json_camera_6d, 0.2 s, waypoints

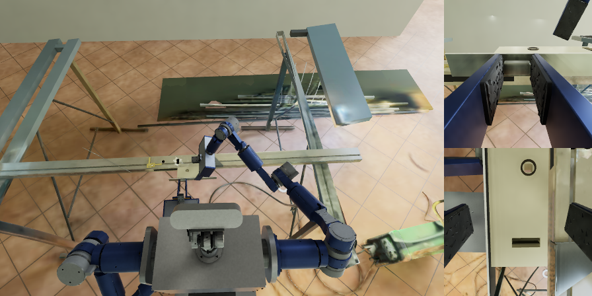R -112 102 1132, -36 51 78, -6 -85 53, 83. L -183 163 1128, -6 -83 55, 100 -4 5, 24. Camera 2165, 1 -54 -84
{"right": {"position": [-0.112, 0.102, 1.132], "rotation": [-0.930, -0.144, -0.339, -0.062, -0.847, 0.528], "gripper": 0.083}, "left": {"position": [-0.183, 0.163, 1.128], "rotation": [0.020, -0.549, -0.835, 0.998, -0.038, 0.049], "gripper": 0.024}}

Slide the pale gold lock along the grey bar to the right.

{"right": {"position": [-0.117, 0.110, 1.143], "rotation": [-0.928, -0.146, -0.342, -0.060, -0.849, 0.524], "gripper": 0.080}, "left": {"position": [-0.183, 0.163, 1.128], "rotation": [0.020, -0.550, -0.835, 0.998, -0.038, 0.049], "gripper": 0.000}}
